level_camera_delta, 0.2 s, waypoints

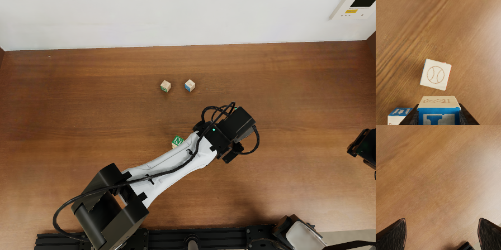R 435 535 139, 20 95 25, 78 0 -62, 59. L 131 681 210, 31 91 25, 63 0 -78, 30. Camera 787, 1 93 37, 100 -1 0

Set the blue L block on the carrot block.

R502494500502500499501 L503494505502498499489
